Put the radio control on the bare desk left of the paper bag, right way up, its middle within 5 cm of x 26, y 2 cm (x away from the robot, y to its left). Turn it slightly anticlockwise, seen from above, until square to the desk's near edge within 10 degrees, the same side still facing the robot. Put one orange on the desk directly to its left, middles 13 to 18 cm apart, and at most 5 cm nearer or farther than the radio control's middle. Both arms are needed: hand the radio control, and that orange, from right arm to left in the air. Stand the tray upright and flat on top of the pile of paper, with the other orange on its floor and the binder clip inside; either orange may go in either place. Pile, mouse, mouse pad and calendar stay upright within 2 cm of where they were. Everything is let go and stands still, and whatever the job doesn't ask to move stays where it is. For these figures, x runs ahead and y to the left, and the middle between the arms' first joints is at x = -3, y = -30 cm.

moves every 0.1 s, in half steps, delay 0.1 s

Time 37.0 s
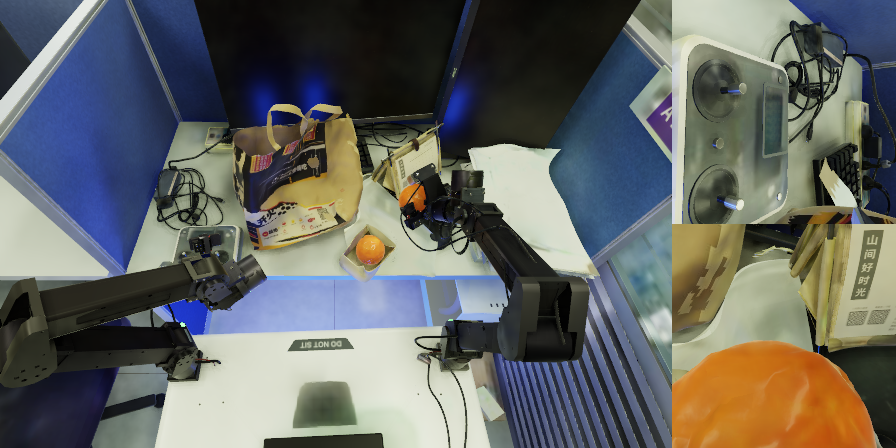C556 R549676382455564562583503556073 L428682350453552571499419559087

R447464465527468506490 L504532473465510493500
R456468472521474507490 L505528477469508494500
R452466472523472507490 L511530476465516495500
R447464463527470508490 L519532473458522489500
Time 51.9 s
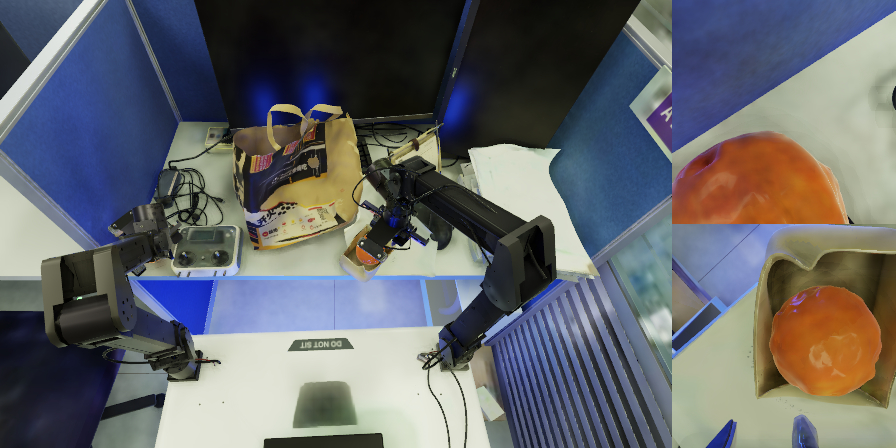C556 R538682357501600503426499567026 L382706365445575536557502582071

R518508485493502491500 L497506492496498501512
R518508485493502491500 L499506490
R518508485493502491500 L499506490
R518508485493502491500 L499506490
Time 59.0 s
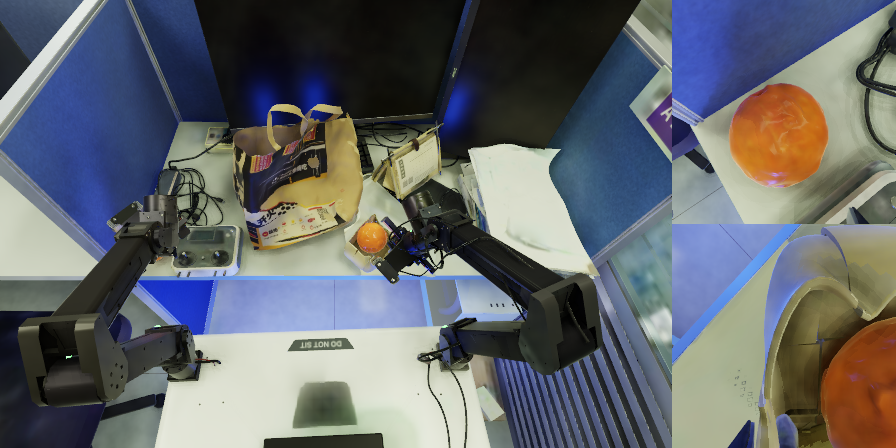C556 R545689356474592530438460568011 L393689357444575535557504582083

R543382517510522511490
R554398515507528509490
R563410518505534507490
R565436522505536507490
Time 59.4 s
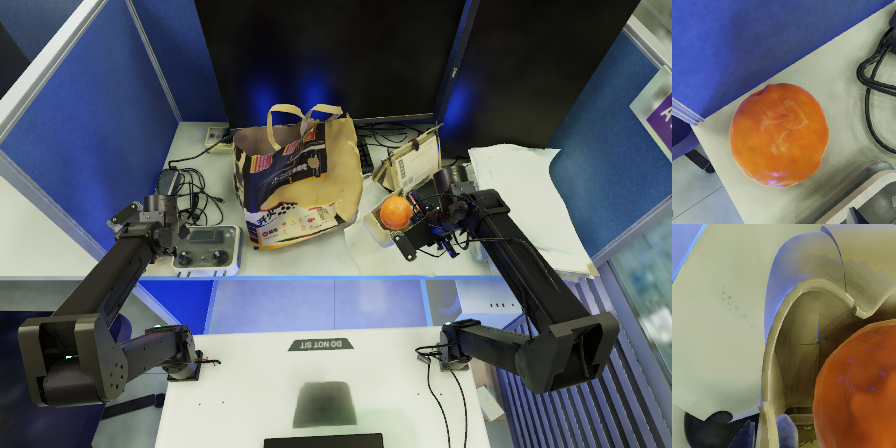C556 R555671359479590538453457577011 L393689357444575535557504582083

R566456524505538505490
R541476519505524505490
R541476523507526505490
R556476527508532503490
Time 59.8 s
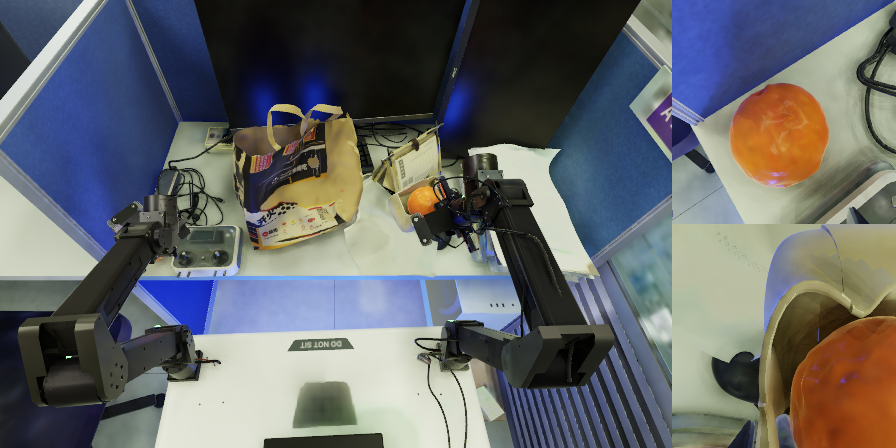C556 R565667361486590541469457585010 L393689357444575535557504582083

R542476525508524503490
R546478524508526501490
R556474527508532503490
R544478524508526503490
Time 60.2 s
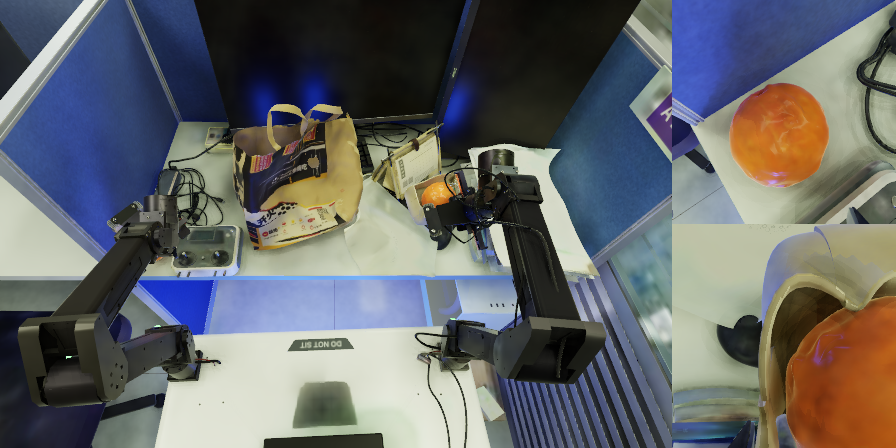C556 R575665363494590542487457589010 L393689357444575535557505582083

R546476526508526501490
R556474529508532501490
R546476526510526501490
R550478526510526501491
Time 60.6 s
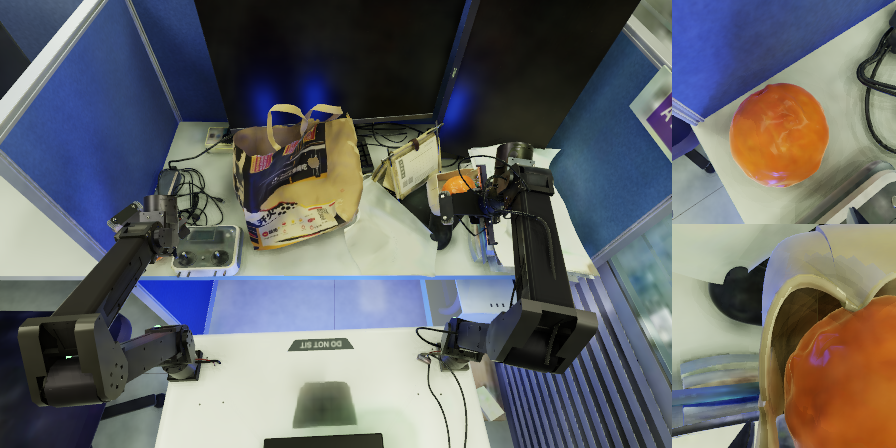C556 R584664366503591542503458591010 L393689357444575535557505582083

R560476528510532501491
R548476526510526499491
R552478525510526499490
R562478528510530501491
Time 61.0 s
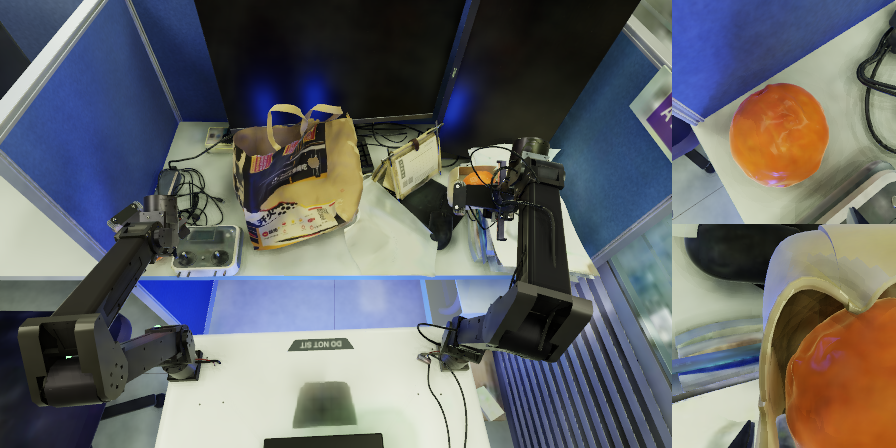C556 R592663368510591541517458589010 L393689357444575535557505582083

R556480527510526499491
R560482526510526497491
R568484525512528498491
R568484523512528496490
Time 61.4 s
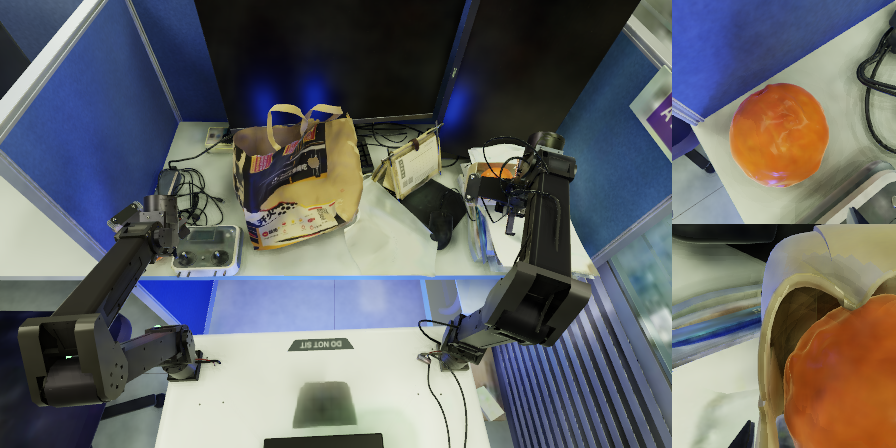C556 R603663370517591538533459585010 L393689357444575535557505582083

R570484523510526497491
R574486526510528497491
R576488524510528497491
R572498523509526495491
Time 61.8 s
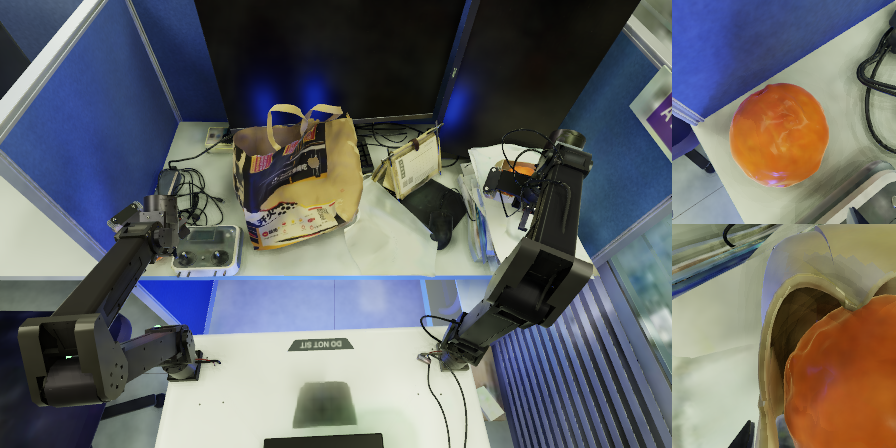C556 R615665373523591534547459578010 L393689357444575535557505582083

R572504523508526497491
R551524519504518499491
R526538517500510502491
R508530513489502510491
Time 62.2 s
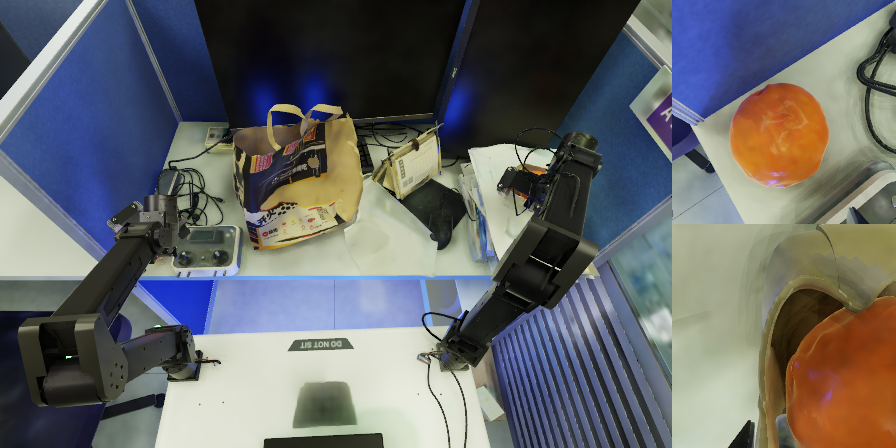C556 R623671374525593528557462573010 L393689357444575535557505582083

R506516511482502515491
R503506508476500519491
R501508504475500522491
R498512500473500524491
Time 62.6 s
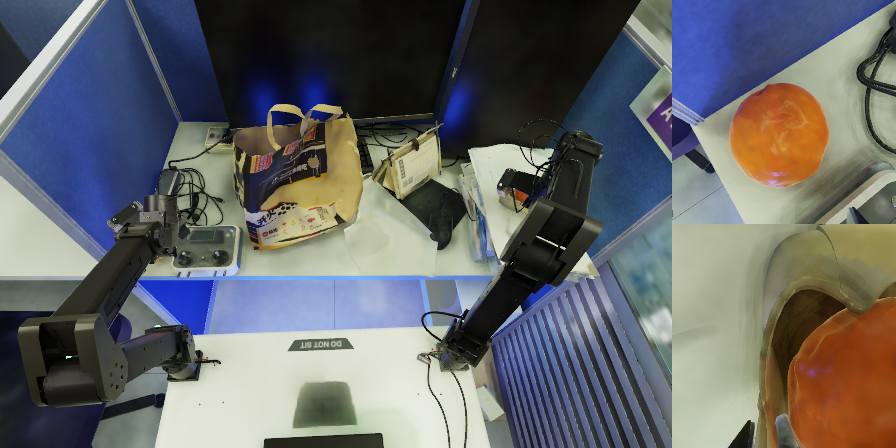C556 R624675375514598511561482577010 L393689357444575535557505582083

R496512499471500524491
R494512497474500520491
R491514493480500517491
R491514493487500512519
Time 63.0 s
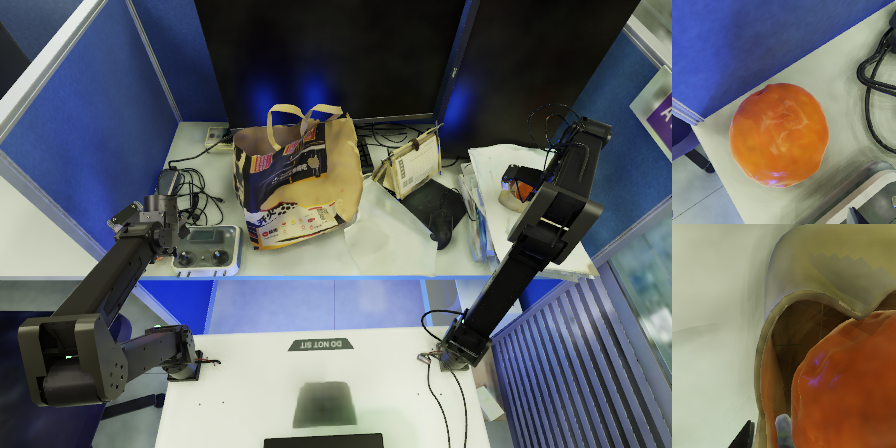C556 R625674376504600498563499578010 L393689357444575535557505582083

R491514495493498507519
R491512495495498507514
R496506503
R497506504
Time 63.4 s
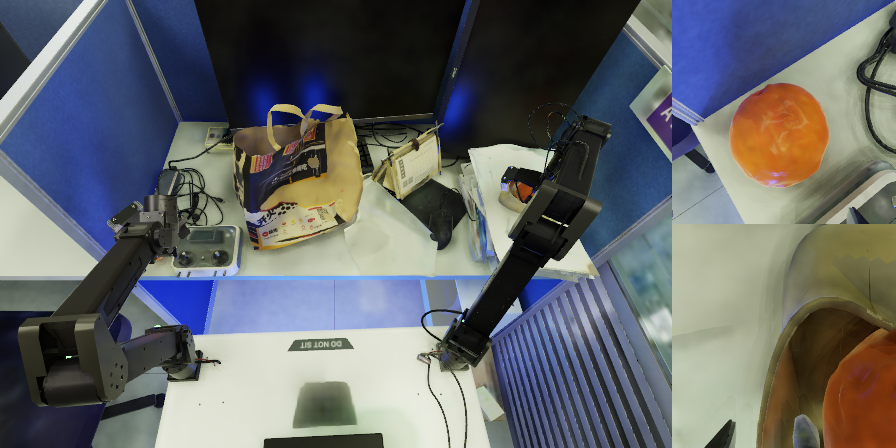C556 R624675375501600494562504578027 L393689357444575535557505582083

R497504504
R497504504
R499480504508500497500
R499456504515500492500
R487432496520494485500
R478420485521490479500
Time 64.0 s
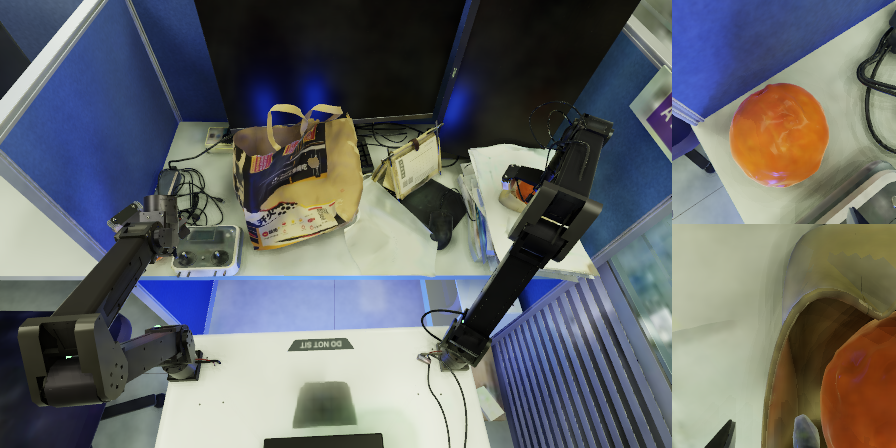C556 R623670374505600499562497578027 L393689357444575535557505582083

R459422467517484474500
R448426457512480472500
R455440462509480475500
R466454472507484479500
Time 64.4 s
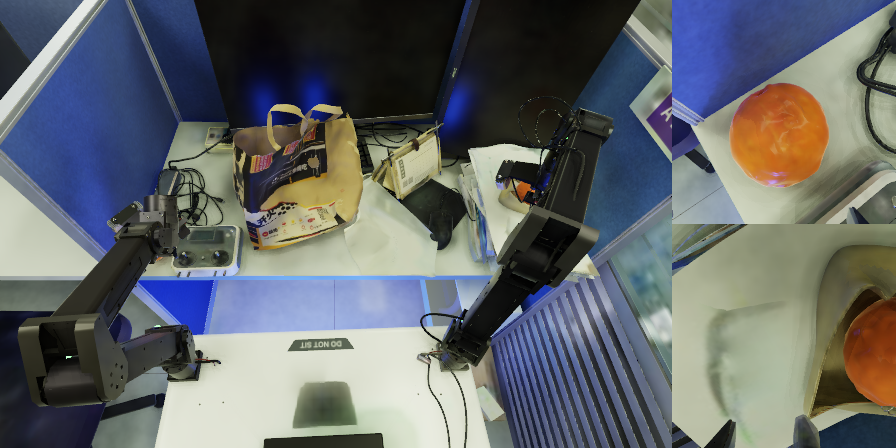C556 R614657367520598509551482584027 L393689357444575535557505582083

R486476486504492487500
R498488498503496494500
R504496503
R503496504
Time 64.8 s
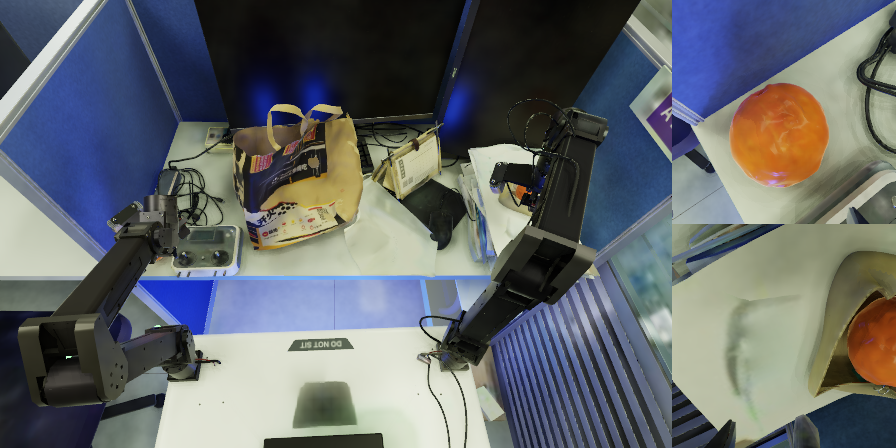C556 R612655364524596511547479586027 L393689357444575535557505582083

R503496504
R503496504
R503496504
R503496504
R503498504
R500498502
hold
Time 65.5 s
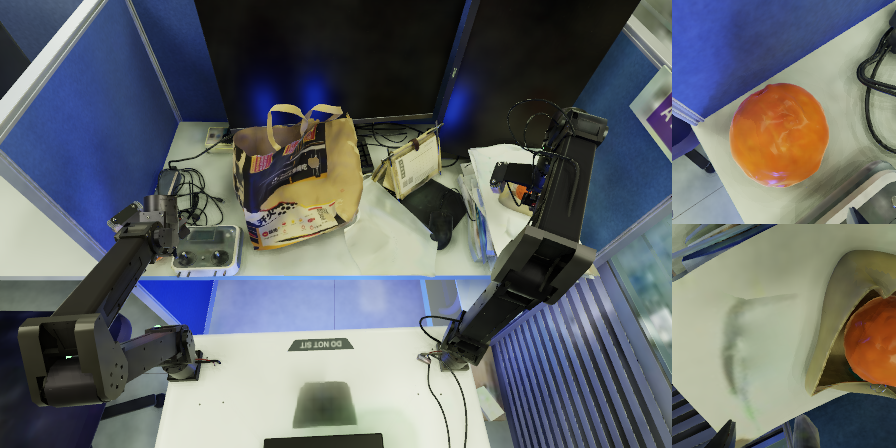C556 R612655365525596511547478586027 L393689357444575535557505582083

hold
hold
hold
hold
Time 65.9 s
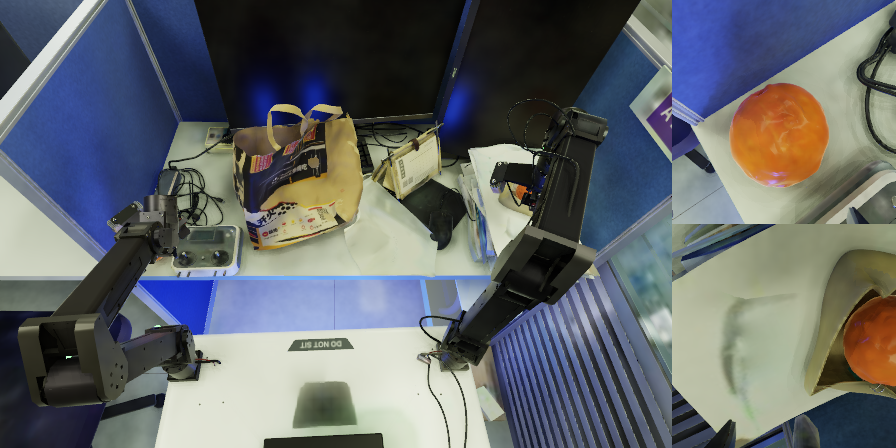C556 R612654365525596511547478586027 L393689357444575535557505582083

hold
hold
hold
hold
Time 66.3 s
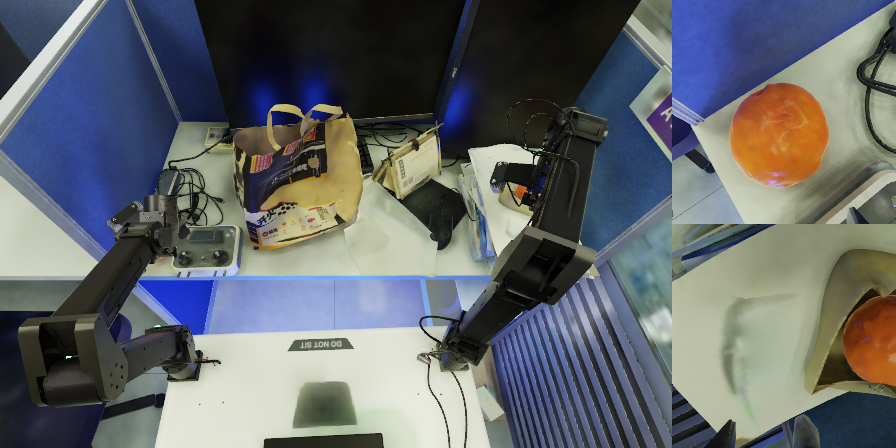C556 R612654365525596512547478586027 L393689357444575535557505582083

hold
hold
hold
hold
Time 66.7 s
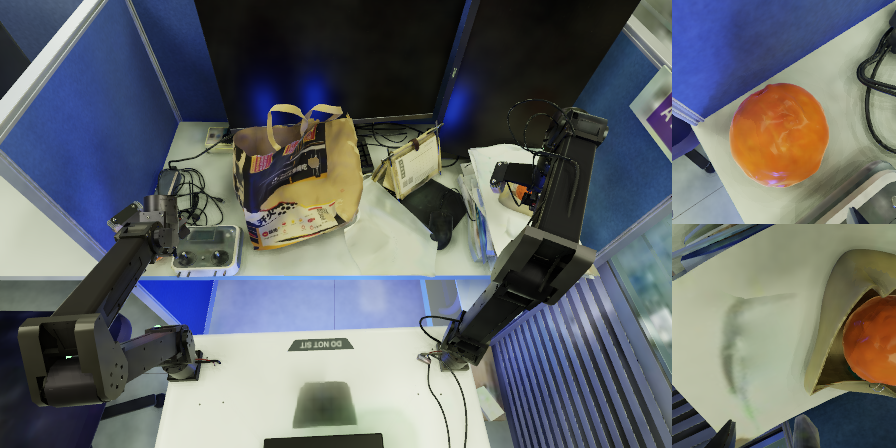C556 R612654365525596512547478586027 L393689357444575535557505582083

done
